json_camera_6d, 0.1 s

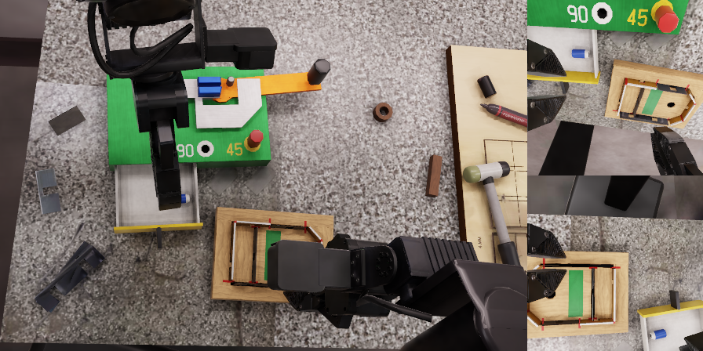R 42 139 819, -43 21 88, 4 -97 25, 12. L -116 22 793, -2 80 60, 24 59 -77, 22. Camera 866, 18 -23 -96
{"right": {"position": [0.042, 0.139, 0.819], "rotation": [-0.902, -0.139, -0.408, 0.036, -0.968, 0.250], "gripper": 0.012}, "left": {"position": [-0.116, 0.022, 0.793], "rotation": [0.972, -0.126, 0.200, 0.235, 0.591, -0.772], "gripper": 0.022}}

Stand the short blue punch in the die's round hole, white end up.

{"right": {"position": [0.043, 0.135, 0.813], "rotation": [-0.902, -0.133, -0.410, 0.034, -0.970, 0.240], "gripper": 0.013}, "left": {"position": [-0.114, 0.022, 0.794], "rotation": [0.975, -0.117, 0.187, 0.214, 0.703, -0.678], "gripper": 0.021}}
